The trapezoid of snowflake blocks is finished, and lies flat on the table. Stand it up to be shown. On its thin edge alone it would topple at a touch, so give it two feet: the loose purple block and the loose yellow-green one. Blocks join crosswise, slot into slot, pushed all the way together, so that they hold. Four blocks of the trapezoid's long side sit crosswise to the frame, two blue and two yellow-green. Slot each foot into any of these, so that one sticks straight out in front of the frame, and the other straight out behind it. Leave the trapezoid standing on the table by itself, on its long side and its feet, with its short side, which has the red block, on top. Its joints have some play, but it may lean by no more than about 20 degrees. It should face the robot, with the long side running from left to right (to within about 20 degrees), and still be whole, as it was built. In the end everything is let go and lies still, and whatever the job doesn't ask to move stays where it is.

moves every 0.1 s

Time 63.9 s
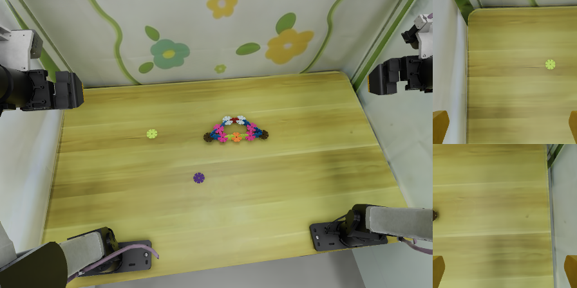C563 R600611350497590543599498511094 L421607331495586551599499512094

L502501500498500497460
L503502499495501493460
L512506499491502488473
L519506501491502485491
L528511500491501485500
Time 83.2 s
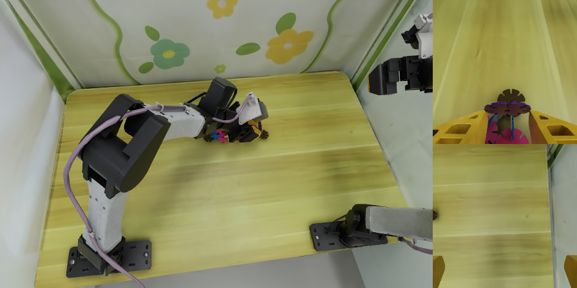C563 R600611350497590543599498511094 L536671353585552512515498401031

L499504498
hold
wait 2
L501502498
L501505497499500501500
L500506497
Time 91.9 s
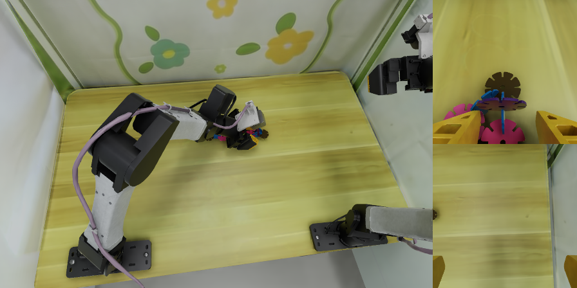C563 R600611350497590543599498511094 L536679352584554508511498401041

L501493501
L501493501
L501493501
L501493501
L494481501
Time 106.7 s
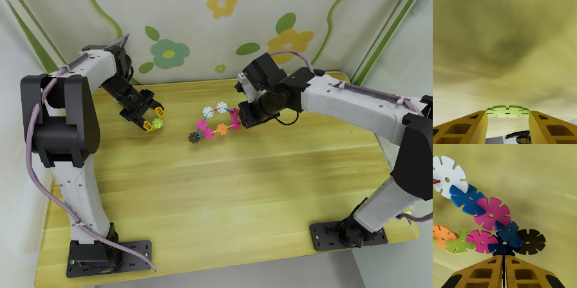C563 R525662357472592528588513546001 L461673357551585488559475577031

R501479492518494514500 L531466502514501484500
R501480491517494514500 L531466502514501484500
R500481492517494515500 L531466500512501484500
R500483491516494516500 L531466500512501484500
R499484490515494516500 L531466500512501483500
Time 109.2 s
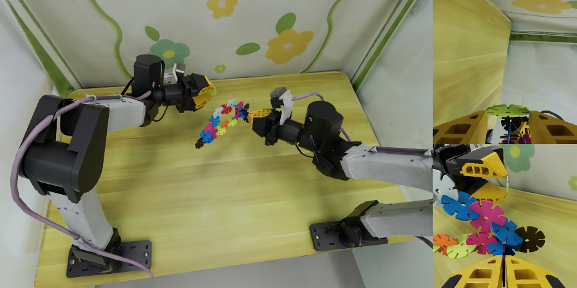C563 R526648352421528554561529574001 L501649370590525536519404518031

L513497481499506492500
L512504481498507493500
L512504483501507492500
L510504483500507493500
L509507481496507495500
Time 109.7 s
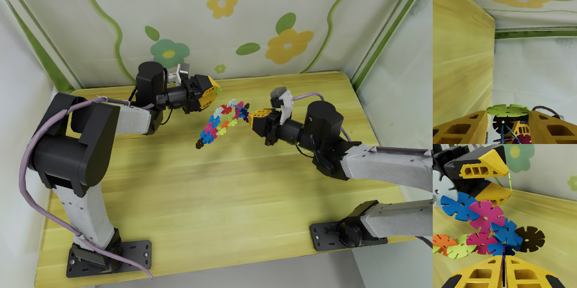C563 R526648352421528554561529574001 L505648370592515537511401510031

L510506480496506496500
L510504481498506497500
L509504483497506498500
L505504486497505499500
L504503487498505499500
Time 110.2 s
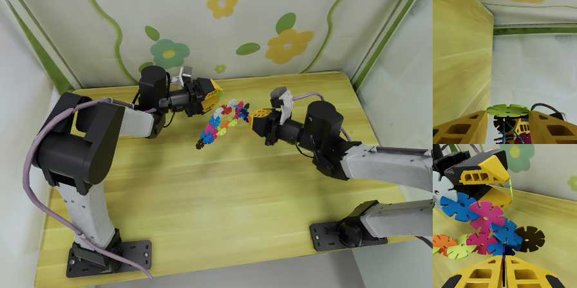C563 R526648352421528554561529574001 L506649368593513536510401511031

L504502487498505499500
L504502487498505499500
L503501488498505499500
L502499491499504499500
L501497494
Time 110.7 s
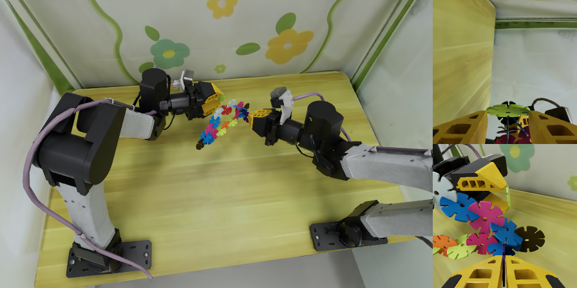C563 R526648352421528554561529574001 L507651366594513532510401513031

L501497497
L501497499
L500497500
L500497500
L500497501
L500497501
L500497501
L500497500
L500497500
L500497500
L499497501
L505497496502500499500
L509498492503500499500
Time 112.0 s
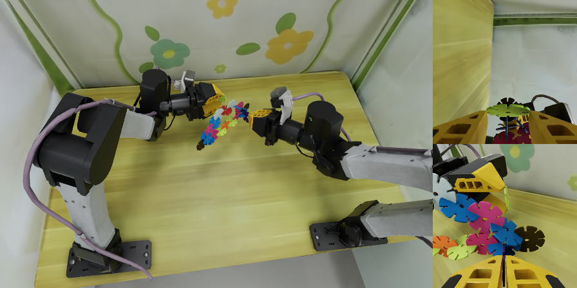C563 R526648352421528554561529574001 L508650364595512530509401511031

L511499490503500499500
L510500492
L506499496501498499500
L505499498
L503499500501498500500
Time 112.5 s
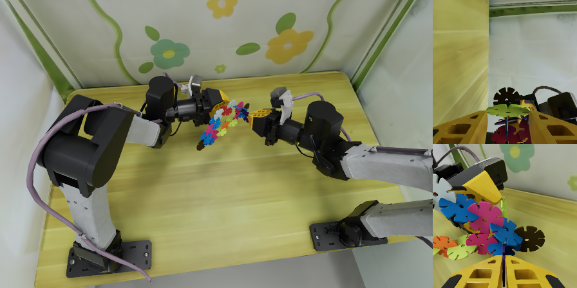C563 R526648352421528554561529574001 L513650360596510528508401508031

L504500499
L504500498
L504500498
L502498500
L500497503501497500500
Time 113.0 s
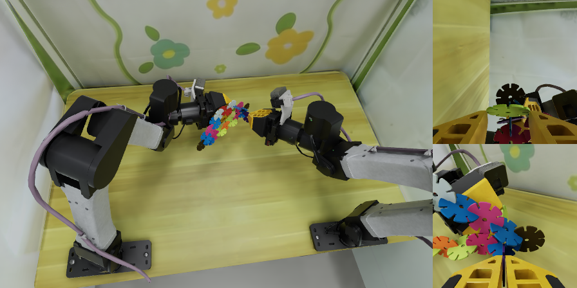C563 R526648352421528554561529574001 L515651358596510527508401509031

L499497504501497500500
L498496503501497500500
L499497503
L499496503
L499497503
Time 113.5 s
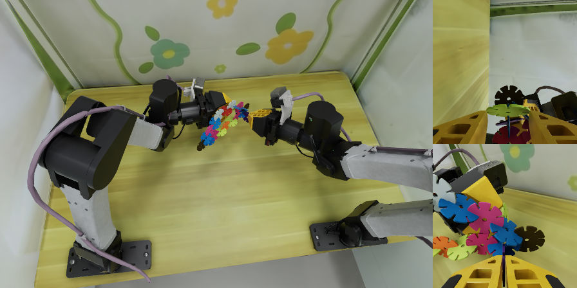C563 R526648352421528554561529574001 L514651358595510529508401508031

L499498502
hold
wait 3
L501500499
L502500498500501500500
L503500497
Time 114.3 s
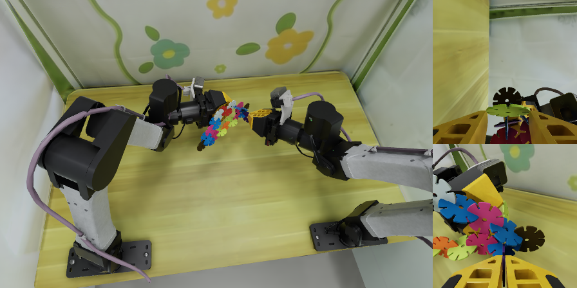C563 R526648352421528554561529574001 L514650359595510530508401508031

L504500496
L504500496499502499500
L504500497
L502501498
L502502498
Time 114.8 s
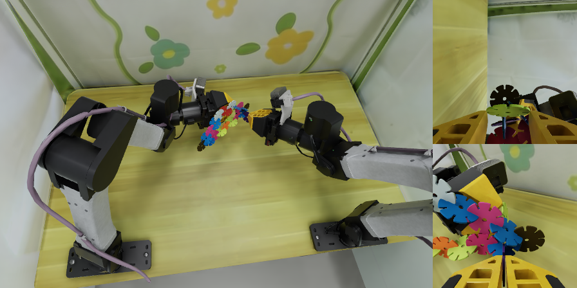C563 R526648352421528554561529574001 L515650358595509529507401508031

L501502499
L501502498
L501502499
L501502499
L501502499
L501502499
L501502500
L501502500
L501502499
L501502500
L501502500
L501502500
L501502500
L500502500
L500502500
L500502500
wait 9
L501500499
L503501498
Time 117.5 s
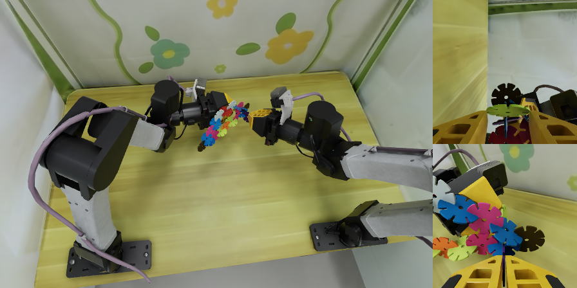C563 R526648352421528554561529574001 L516650357595509528507401508031

L505501496500501500500
L506502495
L507502493498501500500
L508502492
L508503492
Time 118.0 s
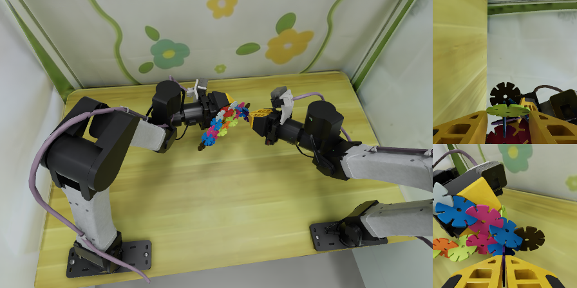C563 R526648352421528555561529573001 L517650357595509529507401509031

L507502491
R498500498 L506502491
R498500498 L506502491
R498500498 L506502491
L506502491
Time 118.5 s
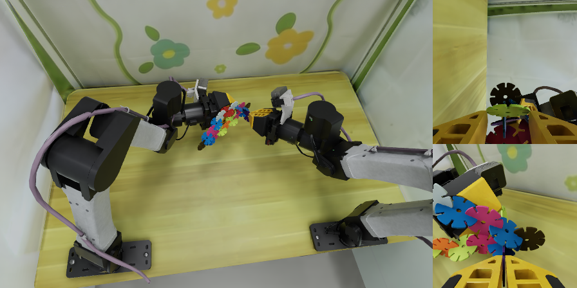C563 R526648352421528555562529573001 L517650357595509530507401509031

L505502491499503500500
L505502491499503500500
L505502491499504500500
L505502491499504500500
L504501492499504500500
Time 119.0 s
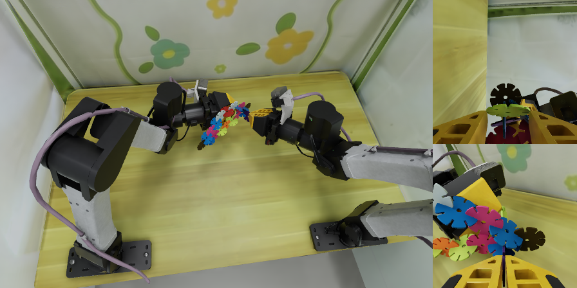C563 R526648352421529555562529573001 L517650357595509531507401509031

L504501492499504500500
L504501492499504500500
L504501492499504500500
L504501492500504500500
L504501492500504500500
L504501492500504500500
L504501493500504500500
L504501493500504500500
L504500493500504500500
L504500493500504500500
L501500495500504500500
L498500498500504500500
L497500500500504500500
L495499502500504500500
L494499503500504500500
L492499505500503500500
R500498501 L491498508
R501499502 L490498510
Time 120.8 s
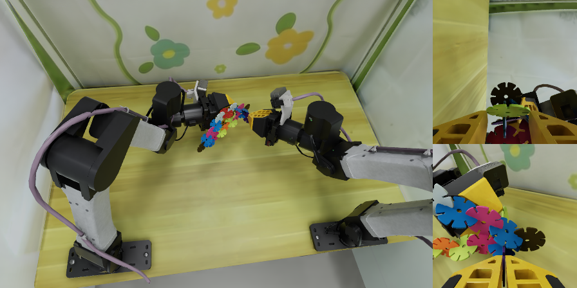C563 R526649352420529553560530574001 L517650357596510528507401511031

R501499502 L491498510
R501499502 L492498510
R502499503 L492498511
R502499503 L492498511
R501499502 L492498511
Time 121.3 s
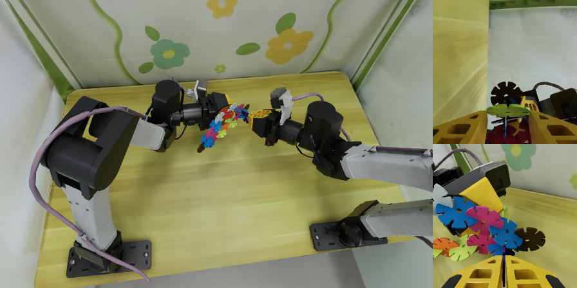C563 R526648351420528553560530574001 L516650356596510525507401511031

R501499502 L492498510
R501499502 L493499510
R502500502 L494499508501497500500
R502500502 L495499507501497500500
R501500502 L496499507501497500500
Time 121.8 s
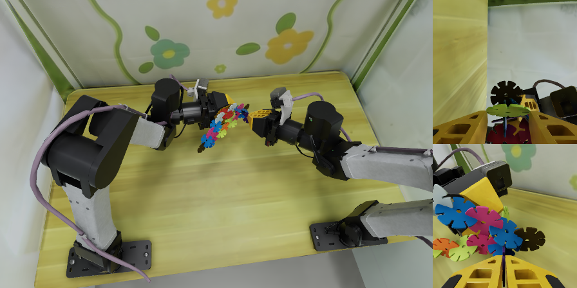C563 R526648351420528553560530574001 L516650357597509523507401510031

R501500502 L496499507501497500500
R501500502 L496499507501497500500
L496500506500497500500
L496500506500497500500
L496500506500497500500
L497500505
L497501504
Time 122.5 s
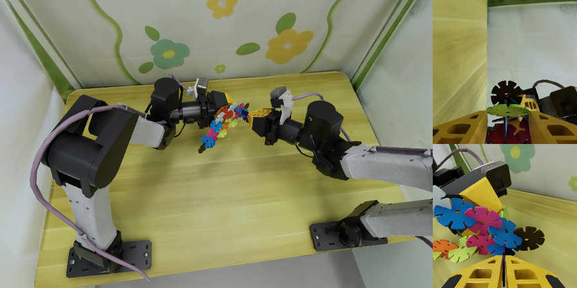C563 R526648352420528554560530574001 L516650357597509524507401509031

L498501504
L498501503
L498501503
L499500503
L503499498
R499500498 L507498493
R499501498 L507498493
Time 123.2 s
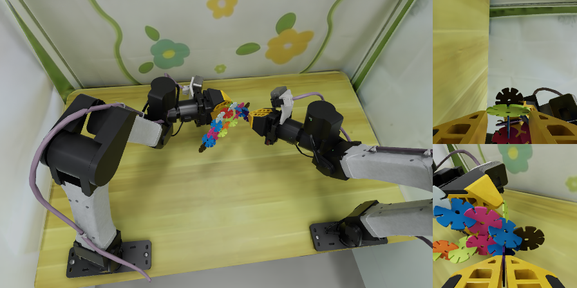C563 R526648352421528555561529573001 L513651360595509528507401510031

R499500498 L505498494
R499501498 L505498495
R499501498 L504498495
R499501498 L503498496
L501498498
L501498498
L500498499
L502498497498501500500
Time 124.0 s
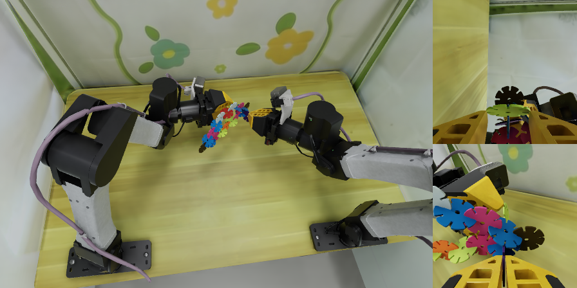C563 R526648352421528555561529573001 L514651359596509527507401510031

L504498496496501499500
L504498495496501499500
L503498496497501499500
L502498497
L501498498
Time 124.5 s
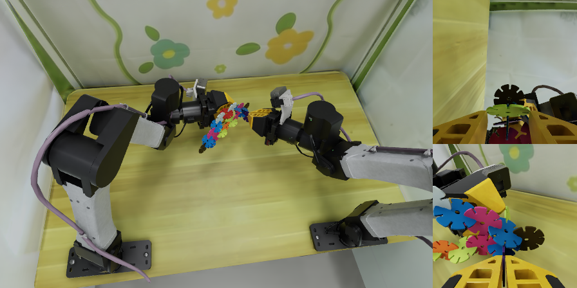C563 R526648352421528554561529574001 L516651358596510526506401514031

L501498498
L500498499
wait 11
L499499499
L499499499
L498499498501499499500
L499499499
hold
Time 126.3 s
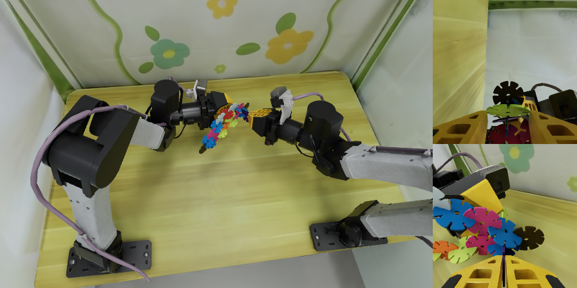C563 R526648352421528554561529574001 L516650357596509526505401513031

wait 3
L500500500
L503500498500501500500
L505500496
L506500495500502500500
L508500493
L507500494
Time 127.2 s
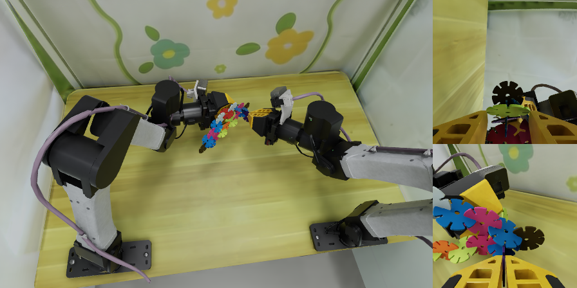C563 R526648352421528555561529574001 L516650357596509527505401513031

L506500494
L506500494500503500500
L506500494500503500500
L506500494500503500500
L506500494500503500500
L505500494500503500500
L505499494500503500500
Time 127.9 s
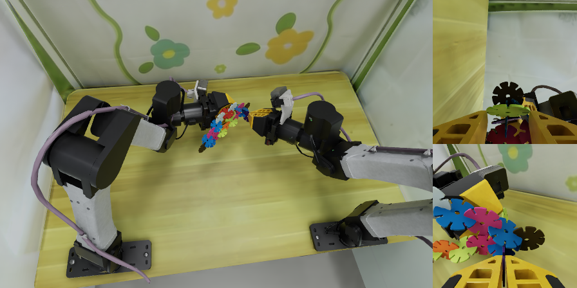C563 R526648352421528555561529573001 L517650357596509527505401513031

L505499494500504500500
L504499494500504500500
L504499494500504500500
L504498495500503500500
L503498495501503500500
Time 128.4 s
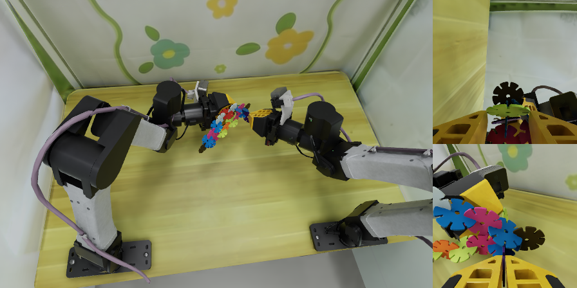C563 R526649352421529555561529573001 L517651357596509527506401514031

R499498500 L503498495501503499500
R499498500 L503497496501503499500
R500498501 L503498496501503499500
R500498501 L503498496501503499500
R499498500 L502498496
R499498500 L502498496
R500498501 L502498496
R500498501 L502498496
R500498501 L502498496
R500498501 L502498496
R500498501 L502498497
R500498501 L502498497
R500498501 L500498499
R500498501 L497498502
R500498501 L495498504
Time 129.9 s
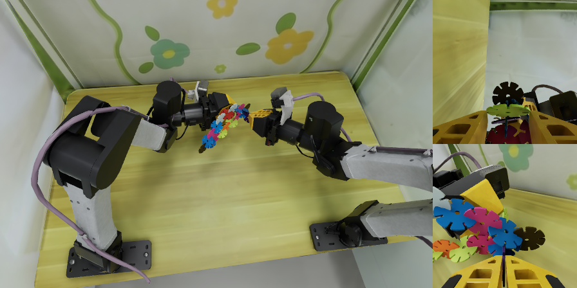C563 R526649352421528554561530574001 L517651357596509527506401514031

R500498501 L493498505
R500498502 L492498507
R501498503 L491498510
R501499503 L490498513
R501499504 L489499514
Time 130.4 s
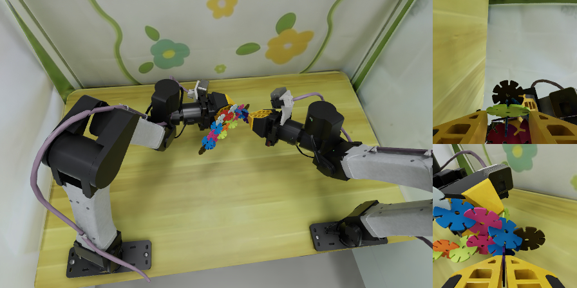C563 R526648351420528552559530575001 L516650356597509523506401514031

R501500503 L489500514
R501500503 L489500514
R501501503 L490501514
R502501504 L490501515500497500500
R502501503 L490501515500497500500
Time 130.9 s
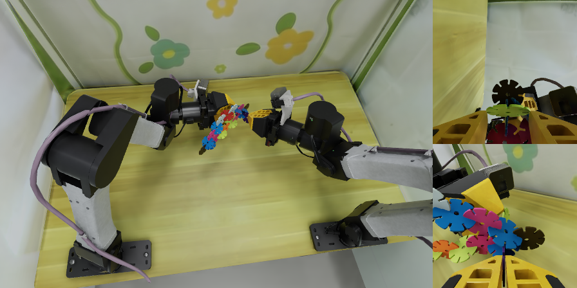C563 R525648351419527553559530575001 L516650356597509521506401513031

R501501503 L490501514500497500500
R502502502 L491503513500496500500
R503504501 L492505512499496501500
R503504501 L494505509499496501500
R502504500 L494505508499496501500
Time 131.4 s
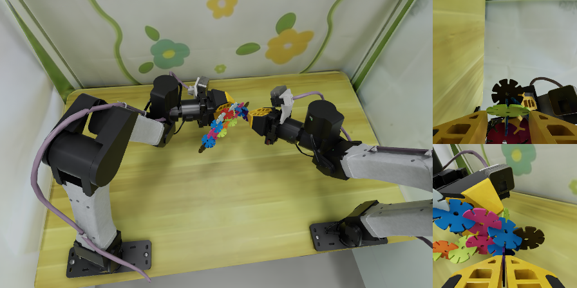C563 R525647352420527554560529575001 L516649357598508520505401512031

R501504499 L494505508499496501500
R501504499 L495505508499496501500
R501504499 L495504507499496501500
R501503499 L495503507500495501500
R501502499 L495503507500496500500
R501502499 L496503506500496500500
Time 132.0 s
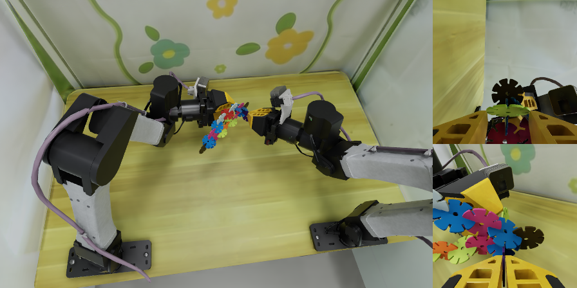C563 R525647352420528554560529574001 L516650357598508519506401513031

R501502499 L496502505500496500500
L496501505499496500500
R499499498
R498496498 L506502494
R498496498 L507501493
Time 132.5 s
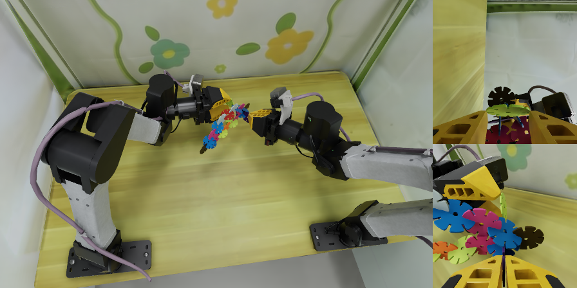C563 R526649352422529555562529573001 L513649361596508525505401512031

R498497498 L505502494
R499497498 L504502494
R499497498 L503502495
R498497498 L502502496
R498496499 L501501497
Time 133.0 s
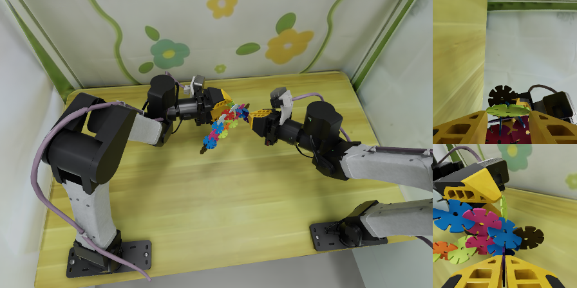C563 R526649352421529555562529573001 L514650360597508524505401513031

R499497499 L501501498
R499497499
R499498500
R500498500
R500498500
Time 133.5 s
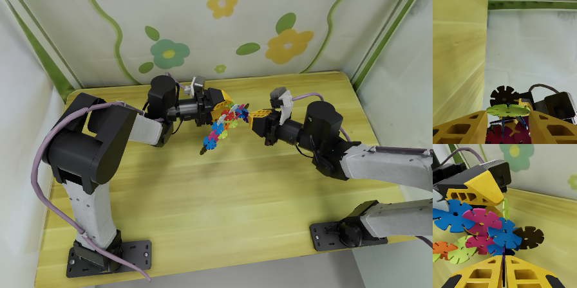C563 R526648352421528554561530574001 L514650359597508524505401514031

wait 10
L501501498500501501500
L503503495
L503503495
L502502496
L502500498
L502499499
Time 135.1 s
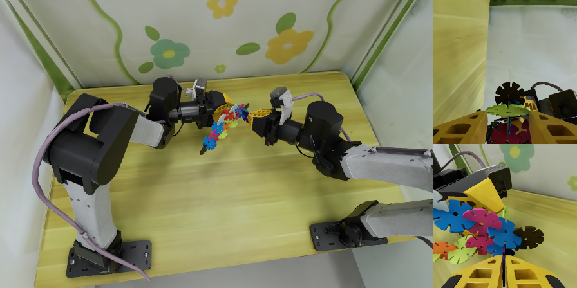C563 R526648352421528554561530574001 L515651357597509522506401515031

L502499498
hold
hold
L500497501
L500497501
L500497501
